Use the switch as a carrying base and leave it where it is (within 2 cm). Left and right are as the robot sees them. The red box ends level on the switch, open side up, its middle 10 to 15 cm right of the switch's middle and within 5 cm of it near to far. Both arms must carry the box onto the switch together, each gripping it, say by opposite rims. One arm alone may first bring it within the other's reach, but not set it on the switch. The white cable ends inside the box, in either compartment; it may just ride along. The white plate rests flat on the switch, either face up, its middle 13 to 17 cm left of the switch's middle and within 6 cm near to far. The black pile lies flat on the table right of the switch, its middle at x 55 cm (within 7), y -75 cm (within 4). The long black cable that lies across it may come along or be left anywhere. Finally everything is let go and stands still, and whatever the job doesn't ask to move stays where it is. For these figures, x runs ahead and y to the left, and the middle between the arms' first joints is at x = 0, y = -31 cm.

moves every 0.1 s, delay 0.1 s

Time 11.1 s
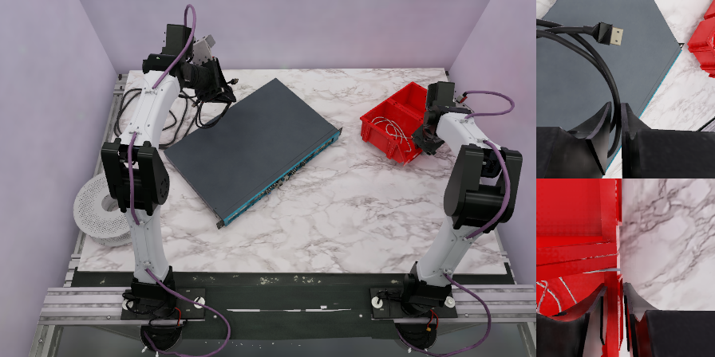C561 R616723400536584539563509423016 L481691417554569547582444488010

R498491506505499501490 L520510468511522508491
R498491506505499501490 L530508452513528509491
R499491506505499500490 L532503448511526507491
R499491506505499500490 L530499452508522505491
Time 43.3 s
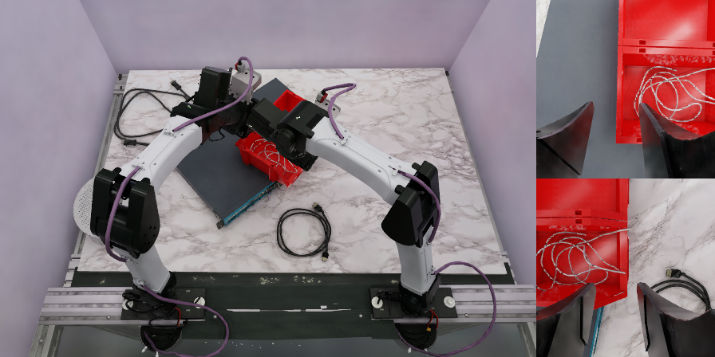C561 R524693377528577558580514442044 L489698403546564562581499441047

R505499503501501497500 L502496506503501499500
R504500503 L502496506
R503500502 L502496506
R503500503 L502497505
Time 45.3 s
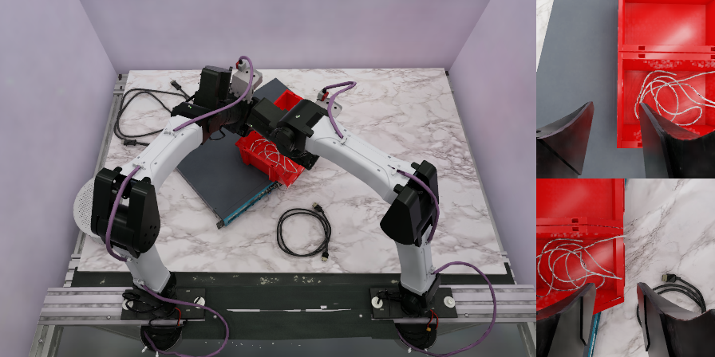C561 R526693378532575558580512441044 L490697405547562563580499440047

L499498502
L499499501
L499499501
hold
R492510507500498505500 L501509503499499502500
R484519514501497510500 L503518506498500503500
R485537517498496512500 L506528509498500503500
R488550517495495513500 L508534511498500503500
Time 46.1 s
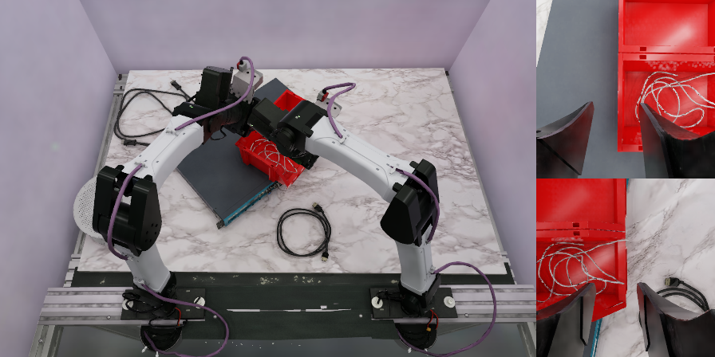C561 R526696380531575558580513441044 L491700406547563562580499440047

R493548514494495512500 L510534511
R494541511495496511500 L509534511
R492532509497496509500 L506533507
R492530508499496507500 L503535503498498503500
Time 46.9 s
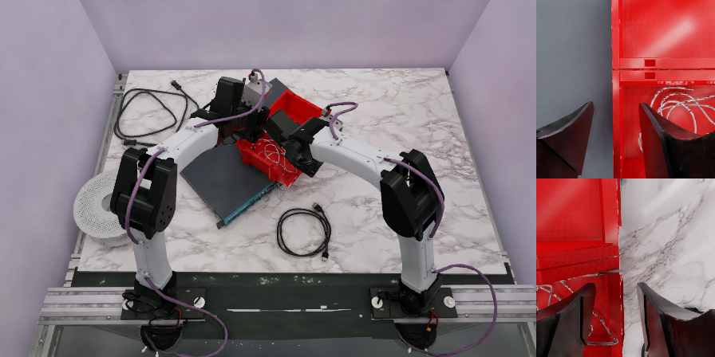C561 R529718386527580554579513440044 L495714411547565560579499439041

R496513495496497502460 L495514494497498503465
R496510495496498502460 L495515493497498503493
R495509495496498502467 L495515493497498503494
R497510494496498502484 L494516493497498504494
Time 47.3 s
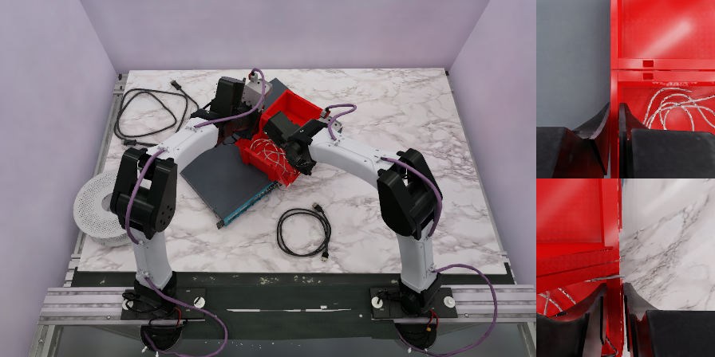C561 R529720386527580554579514440017 L496714411547564560579499439007

R497510494496498502484 L494516493497498504494
R497510494496498502484 L494516493497498504494
R497510493495497501490 L494516493497498504494
R497510493495497501490 L494516493497498504494
R498510493495498501490 L495515493497499504494
R497510493495498501490 L495515492497499504494
R497510493495498502490 L495514492497500504494
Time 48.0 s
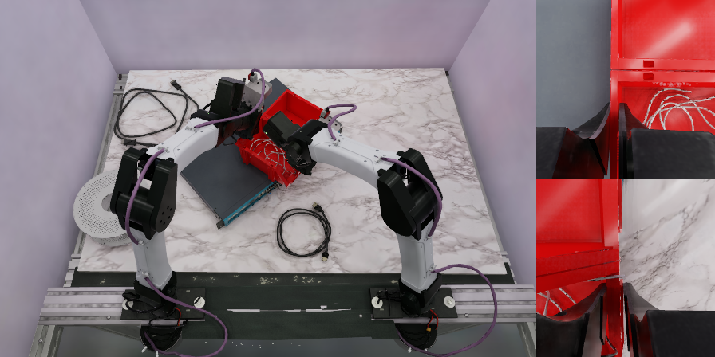C561 R529720386527580554579514440017 L496714411547564561580498439007

R497510493496497502490 L495515492497500504494
R496510494496497502490 L495514492497500504494
R497510493496498502490 L495515492497500504494
R497510493495498501490 L495515492497500504494
R498510493495498501490 L495515492497500504494
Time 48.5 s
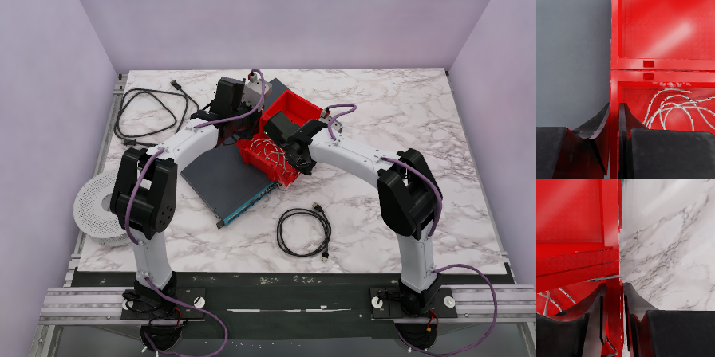C561 R529720386527580554579514440017 L496714411547564561580498440007

R498510493495497501490 L495514492497500504494
R497510493496497502490 L495514492496500504494
R497510494496497502490 L495515492496500504494
R497510493495497501490 L495515492496500504494
R500500493497498499490 L494505492497499502494
R502489493499498497490 L494496491497498501494
R504481504500493499490 L499488497497494501494
R508472516501489501490 L504479502498490501494
R516474526503487503490 L513478510501489501494
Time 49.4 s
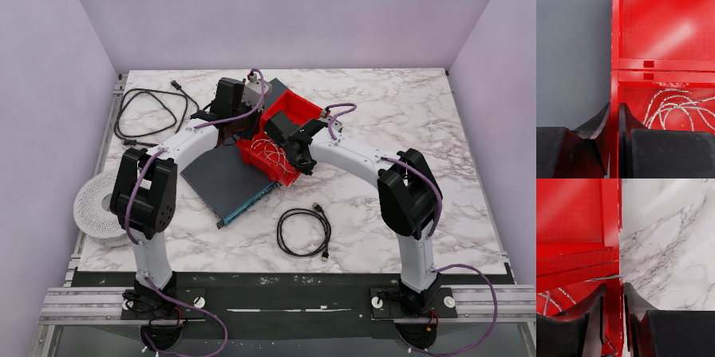C561 R529720386527580553580512441017 L496714411547564561581497441007

R522475533505487504490 L523479518504489500494
R520487525505492504490 L523490517505494498494
R512498514505496504490 L517501512505498499494
R503506504503498504490 L505510504502499500494
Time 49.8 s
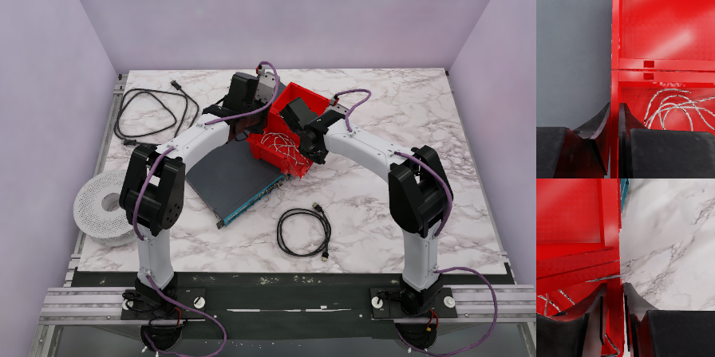C561 R536718393524580554584511447017 L501711414542564565585498448007

R500508499502498503490 L500514499500500501494
R499504498501498503490 L498511498
R499503498500498502490 L498511497
R498503498500498502490 L497510497
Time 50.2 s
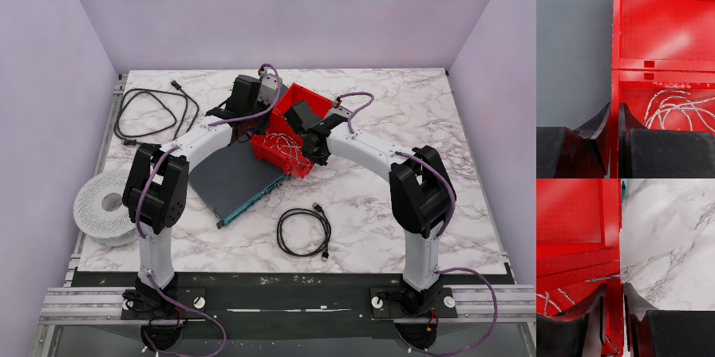C561 R538720393524579556584512447017 L503713415543562566585498447007

R498504498500498502490 L497510496498499502494
R498504498500498502490 L497510496498500503494
R498503498500498502490 L497510496498500503494
R498504498500498502490 L497510496498500503494
R498504498500498502490 L497510496498500503494
R498504498500498502490 L497510496498499503494
R498503498500498502490 L497510496498499502494
R498503498500498502490 L497510496498499502494
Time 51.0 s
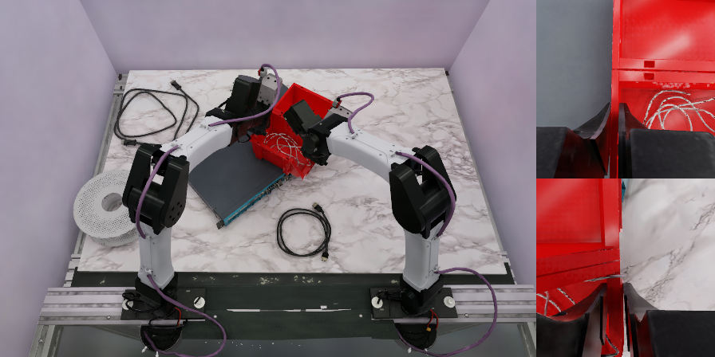C561 R538720393524579556584512447017 L503713415543562566585498447007

R498504498 L497510496498500502494
R498504498 L497509496498500503494
R498504498 L497509496498500503494
R499502498499498502524 L497506496497500503534
R500500499499498502524 L498504497497500503534
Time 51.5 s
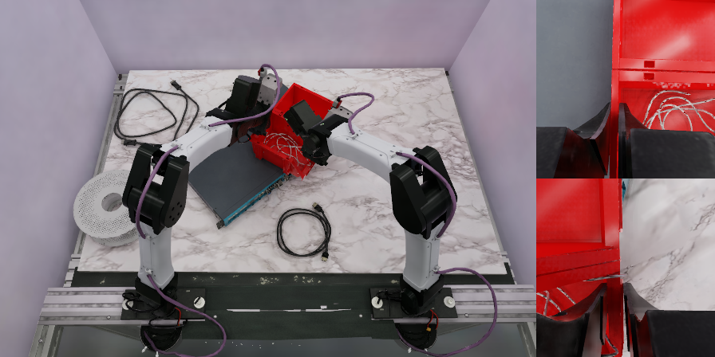C561 R538720393524579556584513447017 L503713415543561566585498447008

R501501497498498501522 L498505496496499503530
R500498496497498501500 L498501496496499502500
R503488488495498499500 L496490492495499502500
R508479480493499498500 L494480487494500502500
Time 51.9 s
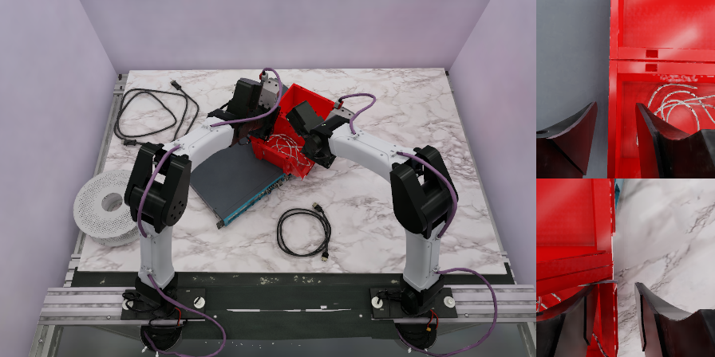C561 R540721393525579555584511447039 L502717413540566564585499447040

R511456472492499497500 L492459484493500503500
R515434467492499497500 L492438482494500502500
R506410472497496501500 L489414484498498500500
R497398477502493505500 L486400483500497499500
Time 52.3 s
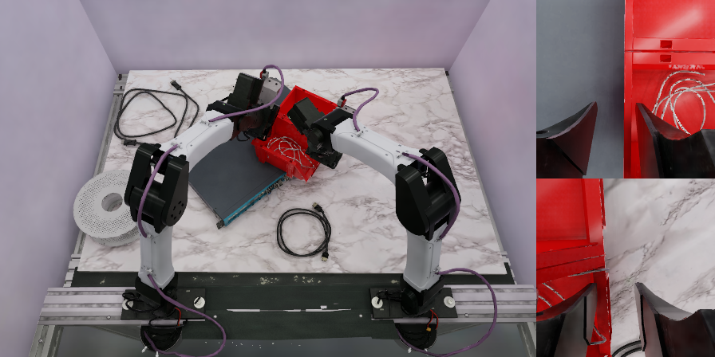C561 R543714388529582549584503446039 L500713410537573558585499447040

R485418477504477506500 L466415472497490500514
R477446473504461504500 L447436462494484502514
R479476459499452499500 L428465450488479504523
R479490455497448497500 L420481446485477505513
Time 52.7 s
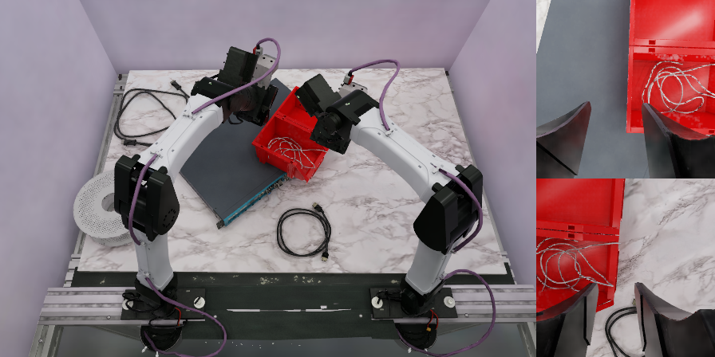C561 R542692385519580557590509457039 L497693406535572560586500449053

R478495453497448497500 L417493447484476505522
R478496453497447498500 L421497447484477505514
R477496452498447499505 L427499452488478503518
R476496453499447500505 L430498456492478502509
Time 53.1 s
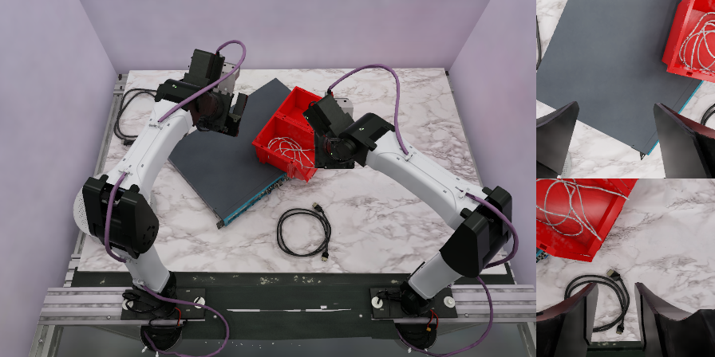C561 R539693371499583555600501501039 L474690394518582555594501467078

R473498454501447503505 L431502458496479500506
R471500455503447506500 L432505460500480498500
R471503455505447509500 L432512459501481498500
R472503456506446512500 L435515461503482498500
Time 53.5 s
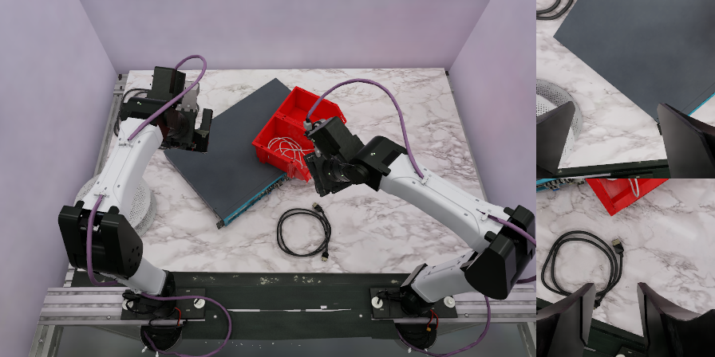C561 R536696357478586546589499545045 L452694381505587550599502486086

R472505455507446513500 L439517464503483498500
R473506454507446514500 L443518466503485498500
R474509453506448514500 L451516471503487498500
R475511452505449513500 L458513474503489498500
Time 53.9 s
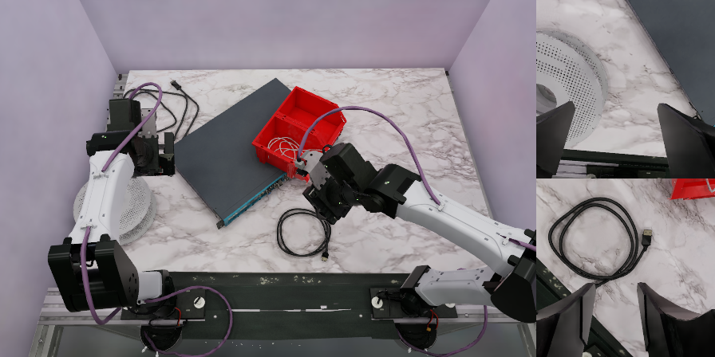C561 R534703341453583530555501583045 L428704366493588547599503509086

R478510457504456512500 L471507481503492498500
R480508461503461511500 L480503486503494498500
R483504470502472510500 L491498493503497498500
R486500476500480509500 L497495497504498497500
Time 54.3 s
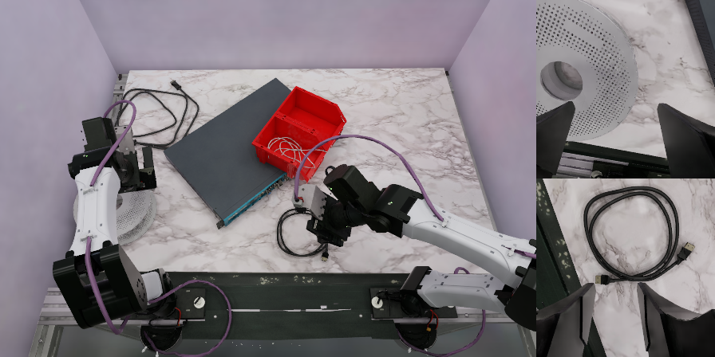C561 R532710330443581511522502598045 L417709359488589544598504520086

R486495484500486508500 L500493499504499497500
R487492488500490508500 L501493500504499497500
R487490491500492508500 L502493499504499498500
R487491491499493507500 L502493499503499498500
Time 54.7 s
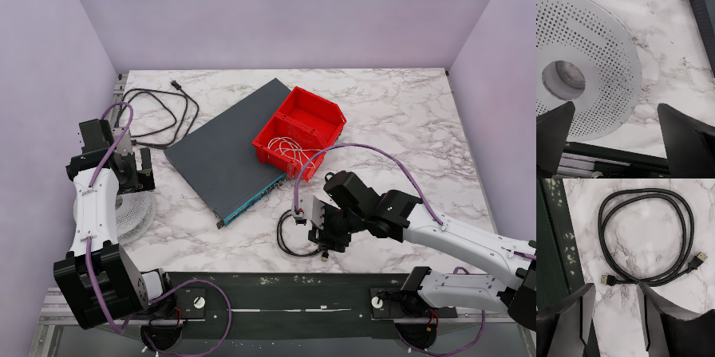C561 R532712327442581507513501599045 L417710359488589544598503520086

R488491492499494507500 L502493499503499498500
R488490492499494507500 L502492500503499498500
R488490492499494507500 L502492500503499498500
R488491492499494507500 L502492499503499498500
R488491492499494507500 L502492499503499498500
R488490491498494507500 L502492499503499498500
R488491491498494507500 L502492499503499498500
R488491491498494507500 L502492500503499498500
R488491492499494507500 L502493500503499498500
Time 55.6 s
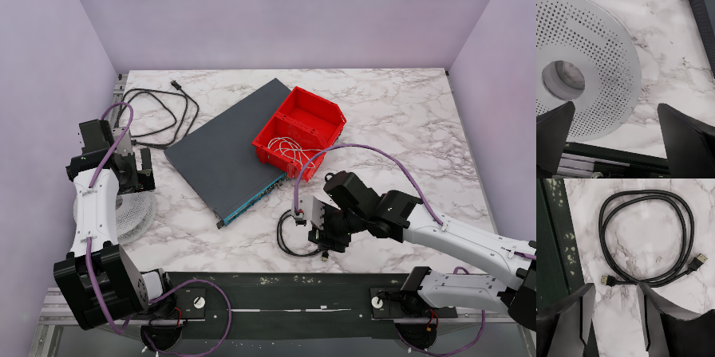C561 R532712327441581506512501599045 L417710358488589544598503520086

R488491492499495507500 L501494499502498498500
R488491492499495507500 L500496499
R488491492499495507500 L500497499
R489491492499495507500 L500496499
R489491492499495507500 L501496499
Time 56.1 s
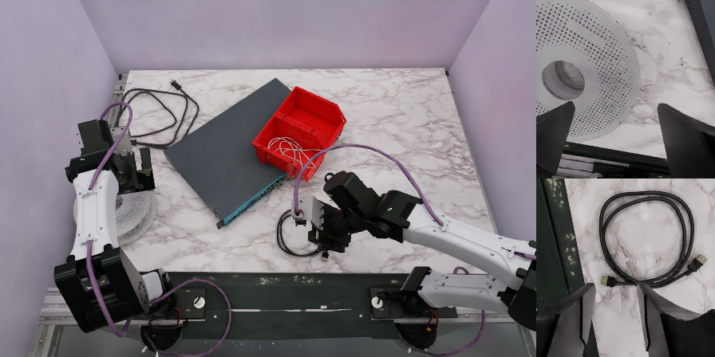C561 R531712327441580506511501599045 L417709359489588546598503520086

R490492493499495506500 L501496499
R492493494498496505500 L501496499
R492494494498496505500 L501496499
R493494494498496504500 L501496499
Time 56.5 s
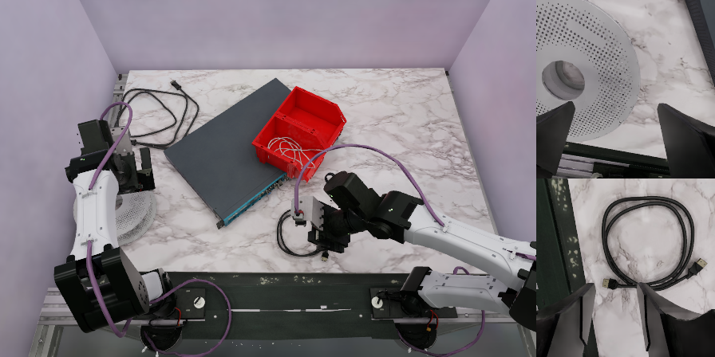C561 R531711326439579505510501599045 L417709359489588546598503520086

R493494494499496504500 L500497499
R493494495499497504500 L500497499
R493494495499497504500
R493494495499497504500
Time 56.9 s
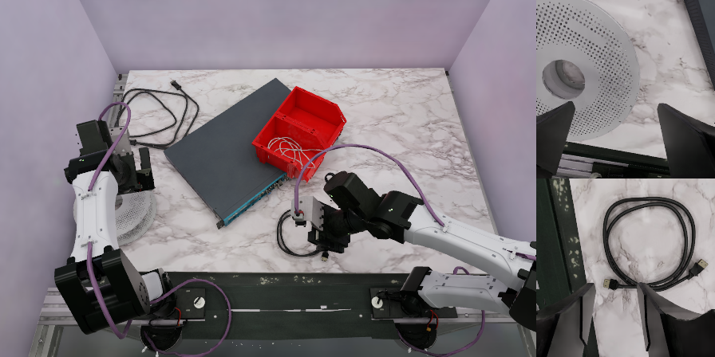C561 R530711326439579505510501600045 L417708358489588546598502520086

R493494495499497504500
R493494495499496504500
R494495496499497504500 L500498501
R495495497499498503500 L500498501
R496495498500498503500 L500498502
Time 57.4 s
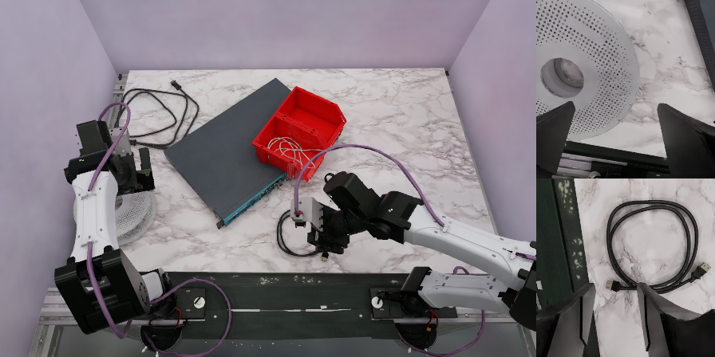C561 R530711325438578503508502600045 L417708358489588546598501521086

R496496499 L500498502
R496496499 L500498502
R497496499 L500498502
R497496499 L500498502
R497496499 L500498502
R497497499 L499498502
R497497499 L499498502
R497496499
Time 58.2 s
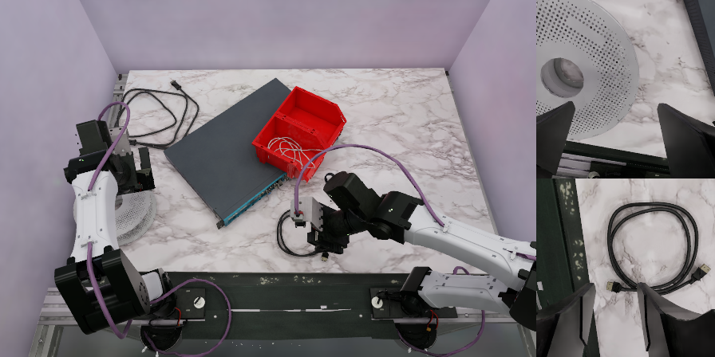C561 R529710325437578503508502600045 L417708358489588546598501521086

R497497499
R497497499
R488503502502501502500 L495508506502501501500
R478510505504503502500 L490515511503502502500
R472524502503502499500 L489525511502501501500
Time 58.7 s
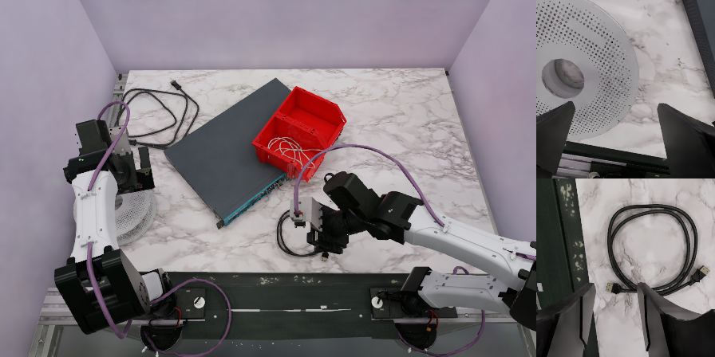C561 R528710325436577503507501600045 L417708359489587547598501522086

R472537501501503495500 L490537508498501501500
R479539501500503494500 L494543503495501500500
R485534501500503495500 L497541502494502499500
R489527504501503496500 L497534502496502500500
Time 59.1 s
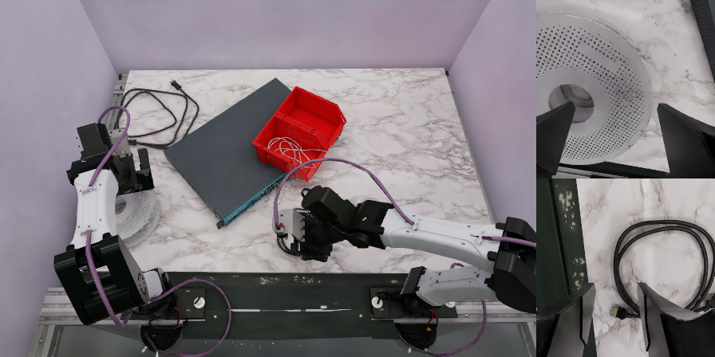C561 R522719323440580502505501600045 L415714361489588547597501523086

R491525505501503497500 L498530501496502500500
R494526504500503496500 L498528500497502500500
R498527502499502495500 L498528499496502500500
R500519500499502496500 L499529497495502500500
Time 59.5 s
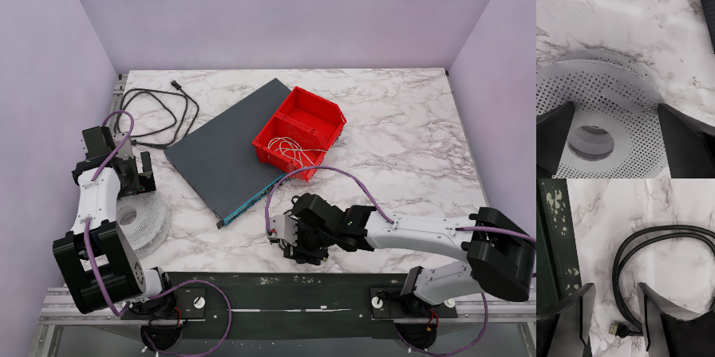C561 R519728323444583502505502600045 L414720363489589545597500522086

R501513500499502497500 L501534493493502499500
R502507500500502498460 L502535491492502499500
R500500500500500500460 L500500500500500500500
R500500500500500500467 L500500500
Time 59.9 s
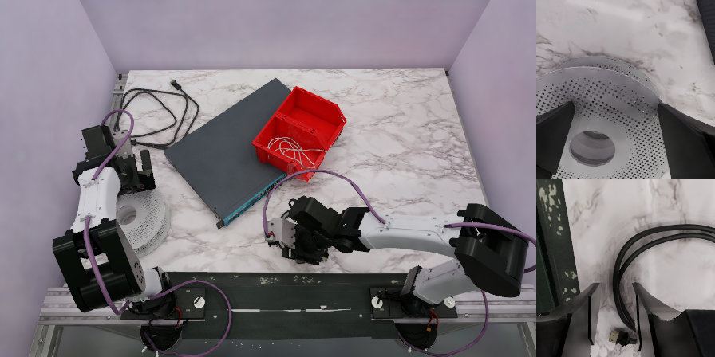C561 R519731322446584501505502600020 L414720364489588547597501522086

R500500500500500500494 L499498503
R500500500500500500494 L499498503
R500500500500500500494 L499499503
L500503500
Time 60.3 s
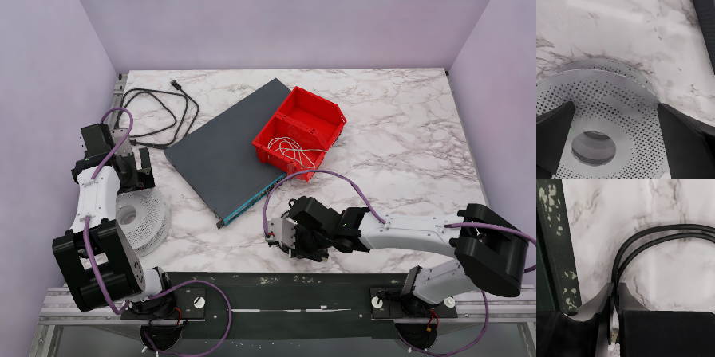C561 R519731322446584501505502600006 L413719365488587548597501522086

L502507496
L502507495
L502507495
L502507495
L502507495
L502507495
L502507495
L501507495
L501506495
L501505496
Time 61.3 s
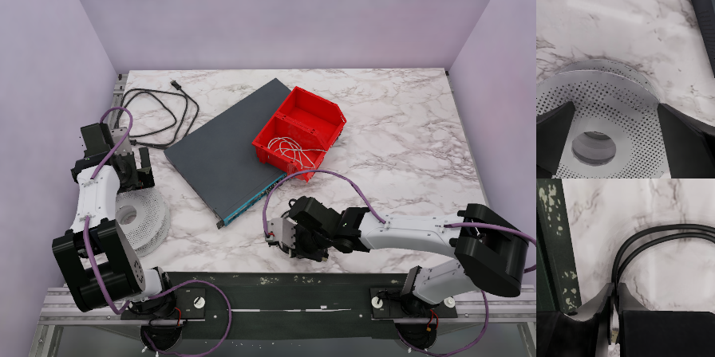C561 R519731322446584501505502600006 L413719365489587547597501522086

L500504498
L500504498
L500504497
L501504498
L501504498
L501504498
L500504497
L500504497
L500503498
L500502499
